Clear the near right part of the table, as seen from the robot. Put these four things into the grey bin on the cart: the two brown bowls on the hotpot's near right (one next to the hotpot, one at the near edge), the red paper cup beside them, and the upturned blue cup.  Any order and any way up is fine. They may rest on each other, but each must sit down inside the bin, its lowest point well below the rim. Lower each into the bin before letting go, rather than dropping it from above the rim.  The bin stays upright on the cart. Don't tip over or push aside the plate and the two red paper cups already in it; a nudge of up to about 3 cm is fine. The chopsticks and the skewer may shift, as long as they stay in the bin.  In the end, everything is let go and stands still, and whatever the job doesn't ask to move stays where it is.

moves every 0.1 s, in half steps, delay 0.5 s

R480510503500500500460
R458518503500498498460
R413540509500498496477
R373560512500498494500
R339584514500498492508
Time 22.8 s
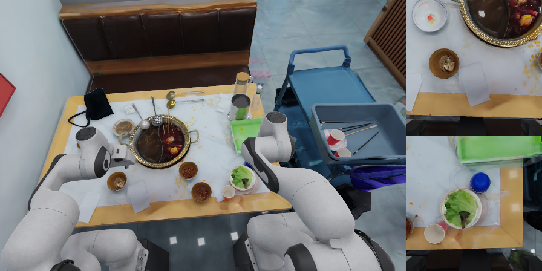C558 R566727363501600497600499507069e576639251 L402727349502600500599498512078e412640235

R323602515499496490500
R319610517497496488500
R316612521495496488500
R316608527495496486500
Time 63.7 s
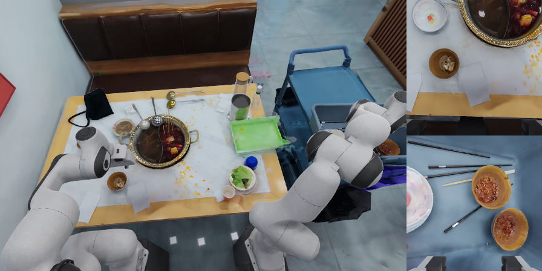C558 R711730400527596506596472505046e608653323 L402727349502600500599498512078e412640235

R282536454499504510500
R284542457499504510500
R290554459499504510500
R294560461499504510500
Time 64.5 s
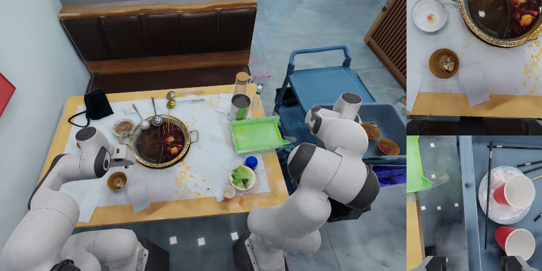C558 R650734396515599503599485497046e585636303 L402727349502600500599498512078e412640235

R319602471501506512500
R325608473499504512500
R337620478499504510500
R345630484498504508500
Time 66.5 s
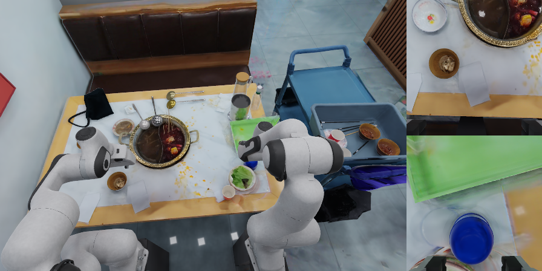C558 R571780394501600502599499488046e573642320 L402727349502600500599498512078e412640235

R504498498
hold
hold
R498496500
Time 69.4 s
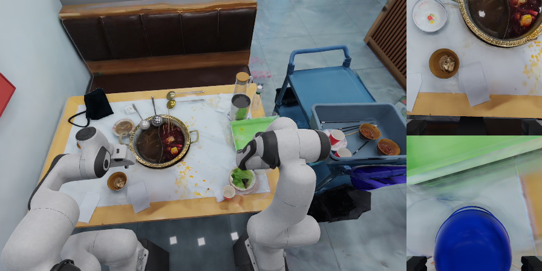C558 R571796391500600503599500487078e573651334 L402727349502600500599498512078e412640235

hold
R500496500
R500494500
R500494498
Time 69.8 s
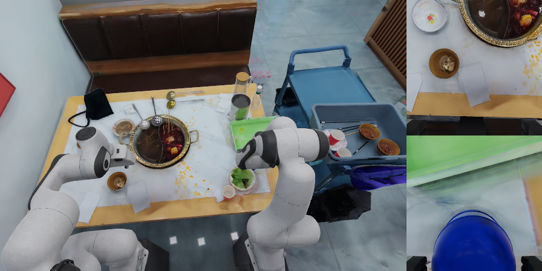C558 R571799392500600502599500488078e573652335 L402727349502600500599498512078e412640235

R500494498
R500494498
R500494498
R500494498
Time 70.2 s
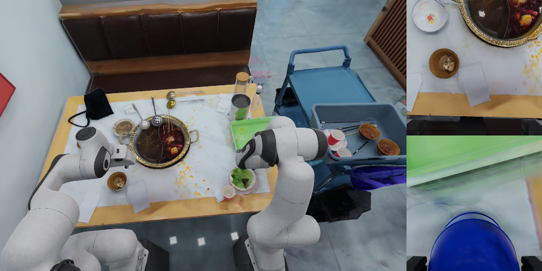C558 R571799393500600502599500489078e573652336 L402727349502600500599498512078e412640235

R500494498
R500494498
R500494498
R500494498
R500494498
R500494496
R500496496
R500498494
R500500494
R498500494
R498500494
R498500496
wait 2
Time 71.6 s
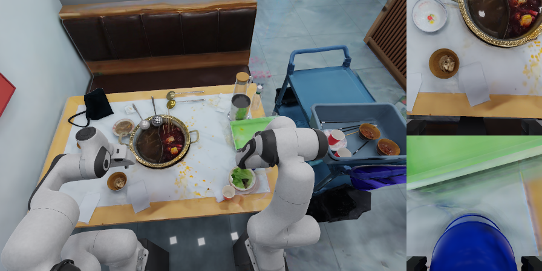C558 R571799393500600502599500488078e573652336 L402727349502600500599498512078e412640235

hold
R500500500500500500495
R500500500500500500495
R500500500500500500493
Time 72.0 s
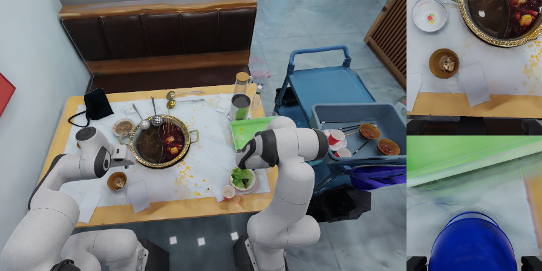C558 R571799393500600502599500488078e573652336 L402727349502600500599498512078e412640235

R500500500500500500493
R500500500500500500495
R500500500500500500493
R500500500500500500495
R500500500500500500495
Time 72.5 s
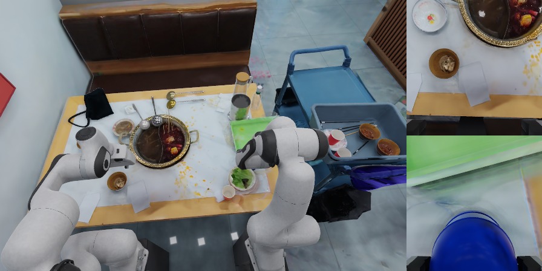C558 R571799393500600502599500489069e573652336 L402727349502600500599498512078e412640235

R502482502500500500506
R502464502
R504426504
R504394504
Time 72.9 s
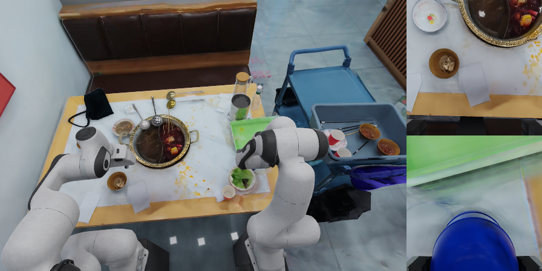C558 R571799393500600502599500489068e573652335 L402727349502600500599498512078e412640235

R504362502
R502342498
R500360494
R501386490
R501434490
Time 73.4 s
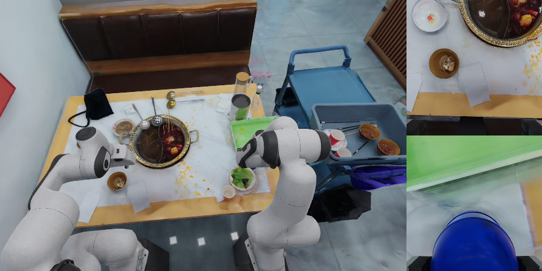C558 R571790394500600502599500488068e573646327 L402727349502600500599498512078e412640235

R500474492
R500498494
R500508498
R500508502
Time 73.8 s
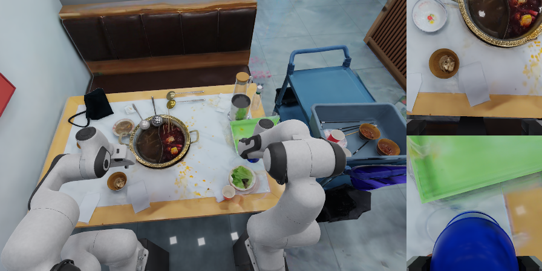C558 R572769395500600503599500489068e573639313 L402727349502600500599498512078e412640235

R500506504
R500506504
R500506506
R500506506
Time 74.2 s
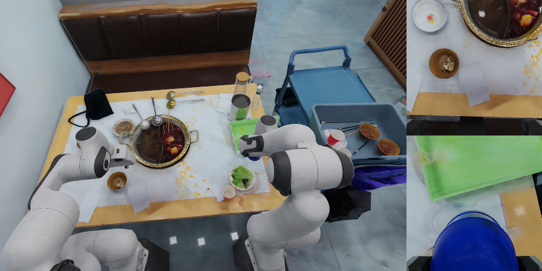C558 R572767393500600503599500489068e573637308 L402727349502600500599498512078e412640235

R500506506
R500506506
R500504506
R500504508
R500502508
R500500506
R500500504
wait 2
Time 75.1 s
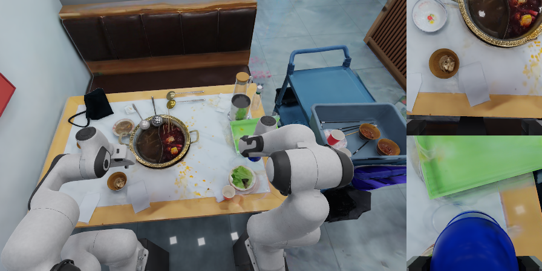C558 R572767393500600502599500489068e573637308 L402727349502600500599498512078e412640235

hold
hold
R516484501
R534468502
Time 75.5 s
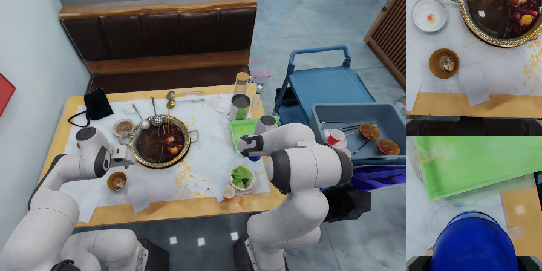C558 R572768394500600502599500489068e573637309 L402727349502600500599498512078e412640235

R568436506500496500500
R598406508502494498500
R626376508502492498500
R640356505504492498500
R648354501504490498500
R648358499504488498500
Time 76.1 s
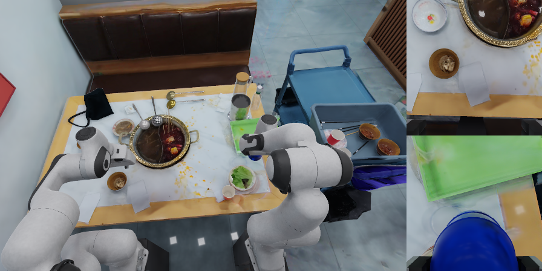C558 R575766395500600501599500489068e574636308 L402727349502600500599498512078e412640235

R652372499502486498500
R654382500500484498500
R662396502500484498500
R666404504500484498500
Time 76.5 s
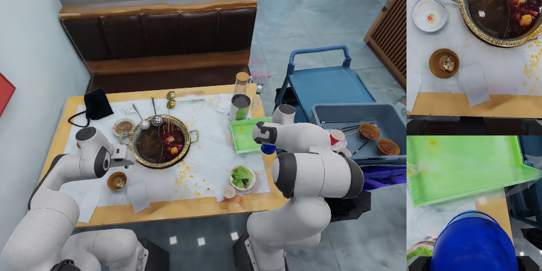C558 R598747399500600501600500495068e577635300 L402727349502600500599498512078e412640235

R674418507500484498500
R678434511498484498500
R685452516496486498500
R689466518496486498500
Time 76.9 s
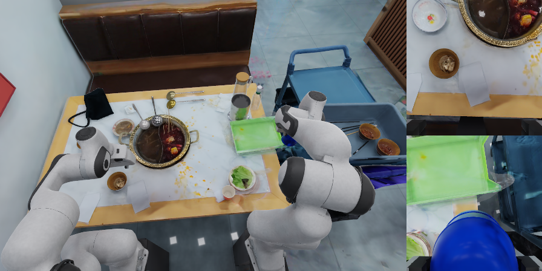C558 R619731399499600502600501502068e580634296 L402727349502600500599498512078e412640235

R695480518496486498500
R697488518496486498500
R701502515496488498500
R702510513496488498500
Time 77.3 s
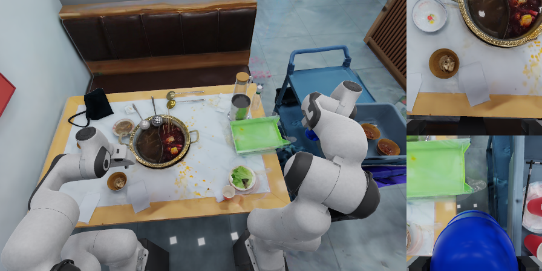C558 R646718399499600504599500512068e585635300 L402727349502600500599498512078e412640235

R702522511496488498500
R700530510496490498500
R682546509496492498500
R664558510496494496500
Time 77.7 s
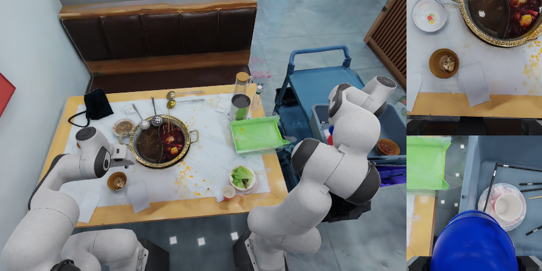C558 R674715399499600504598500520068e594641312 L402727349502600500599498512078e412640235

R629582514496496496500
R601598516
R567608516
R545608515
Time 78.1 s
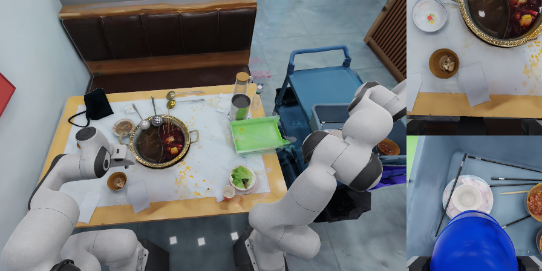C558 R702721399498600504596501527068e608654324 L402727349502600500599498512078e412640235

R531604514500500494500
R523600511500502492500
R519584509502502492500
R518572507502502492500
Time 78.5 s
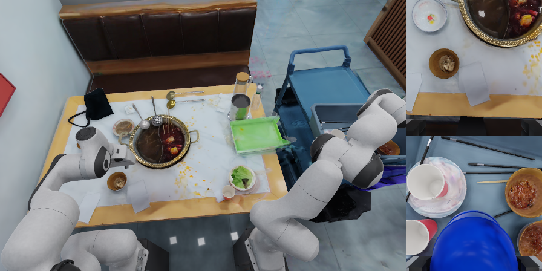C558 R718737399497600502596503529068e621668331 L402727349502600500599498512078e412640235

R516550503502502494500
R514532501502502494500
R514516501502502492500
R516506503502502492500
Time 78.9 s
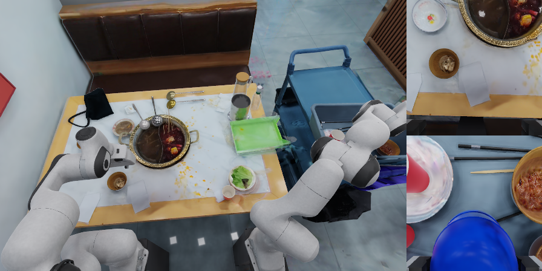C558 R720758401497600501596503529068e625678334 L402727349502600500599498512078e412640235

R514500501502502492500
R514500501502502492500
R514500501502502492500
R514500501502502494500
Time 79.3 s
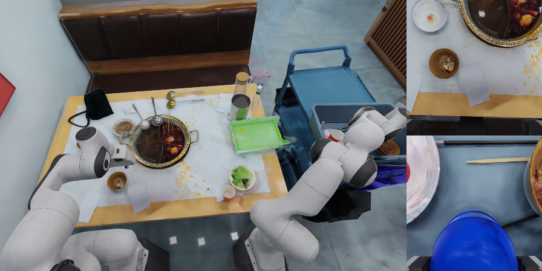C558 R720766401496600501596503529068e627682336 L402727349502600500599498512078e412640235

R512500501502502494500
R512500501500502494500
R510500501500502494500
R508502499
R504502498
R502502496
R500502496
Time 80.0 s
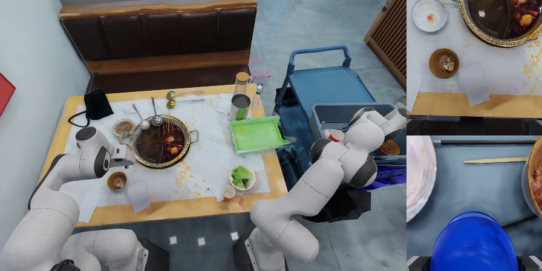C558 R721766401497600502596502529068e627682336 L402727349502600500599498512078e412640235

R500502496
R500502496
hold
hold
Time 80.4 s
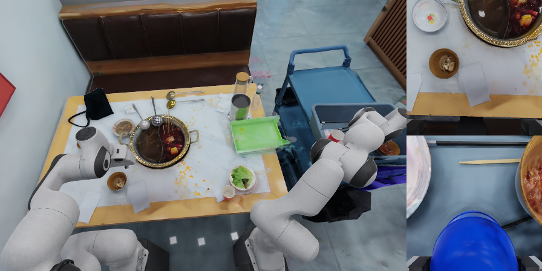C558 R722766402499600503596500529068e627682336 L402727349502600500599498512078e412640235

hold
R500502496498502500514
R500502498498500500510
R498500498498500500508
R498492502
R498486504
R498482504
R496464504
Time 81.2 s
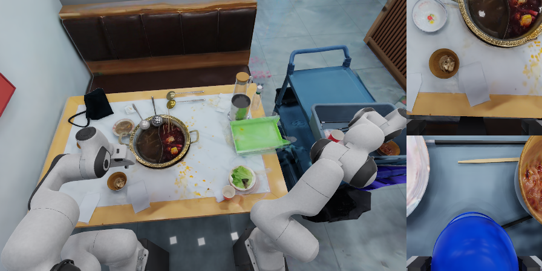C558 R722767401499600502596500528076e627683336 L402727349502600500599498512078e412640235

R496444502
R492410498
R486386493
R475360486
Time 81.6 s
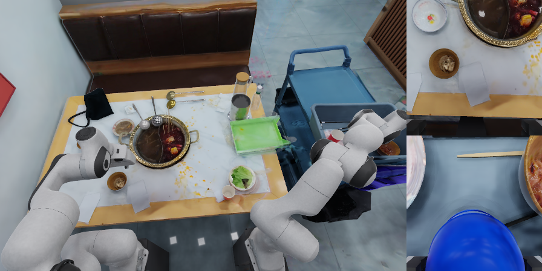C558 R722768401499600502596500528076e627683336 L402727349502600500599498512078e412640235

R465344482
R439360476
R414384469
R370426458496500504500
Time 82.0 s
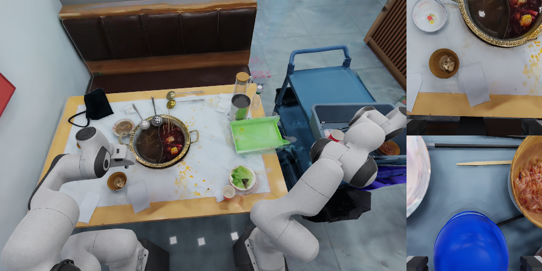C558 R723757401501600503596498529076e625678334 L402727349502600500599498512078e412640235

R335460448496500504500
R305484440496500504500
R286496433498500502500
R278500426498500502500
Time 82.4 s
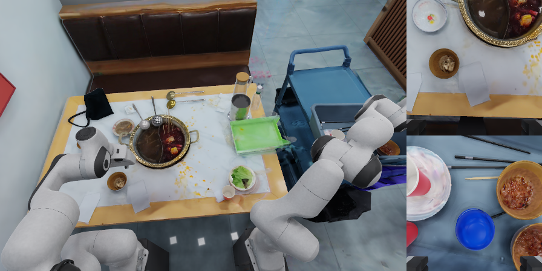C558 R719737400502600503596497528076e620668331 L402727349502600500599498512078e412640235

R276500424498500502500
R278502422498500500500
R282506424
R286510427500500498500
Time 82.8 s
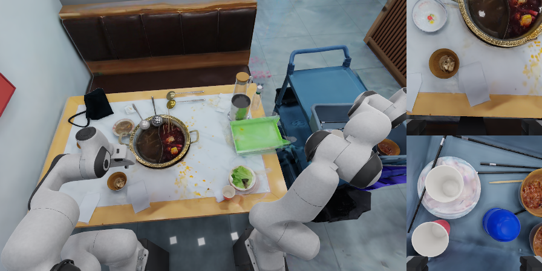C558 R695731395503600499596497527076e604650321 L402727349502600500599498512078e412640235

R288514429500500498500
R292518429500498496500
R296520431500498496500
R300526429498498494500
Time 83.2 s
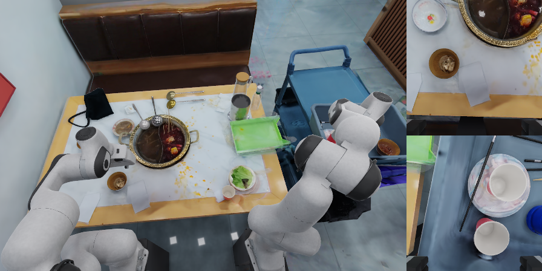C558 R668732388504600495597498526076e592639308 L402727349502600500599498512078e412640235

R304528430498500494500
R308534430498500494500
R312538432498500494500
R318544433499500492500
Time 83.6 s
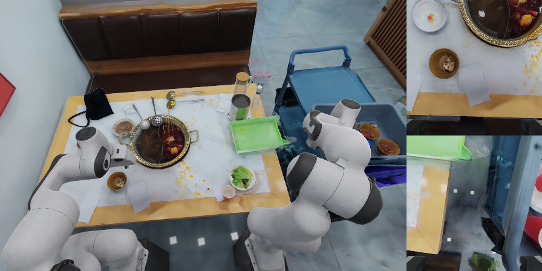C558 R638735380505600493597497525076e582634291 L402727349502600500599498512078e412640235

R320548433499500492500
R322554433498500494500
R324558435498502496500
R326564437
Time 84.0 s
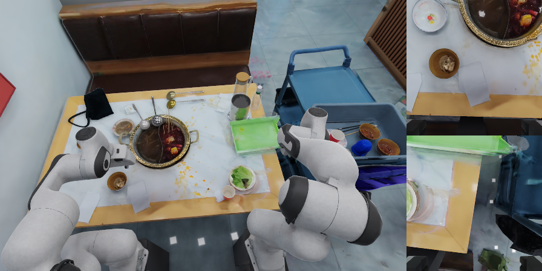C558 R609741372507599489597496524076e575633278 L402727349502600500599498512078e412640235

R330568437498502498500
R331574439
R333580442496502498500
R335592446492504500500
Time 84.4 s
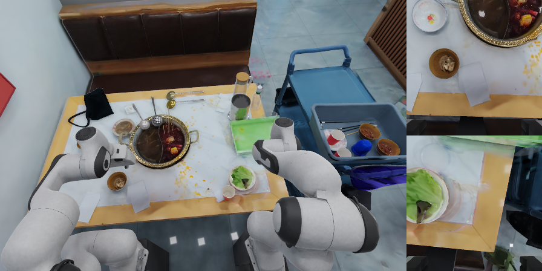C558 R578751363512598487597491525076e571633272 L402727349502600500599498512078e412640235

R335602448490504499500
R351600455488504501500
R360594461488504503500
R385576473488504505500
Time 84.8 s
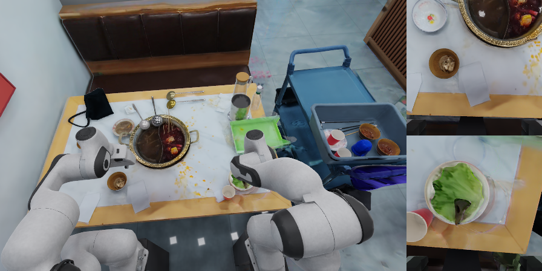C558 R556759355515598488596489524076e569633274 L402727349502600500599498512078e412640235

R407562482490504503500
R440542492490502503500
R464526500494500502500
R478514503
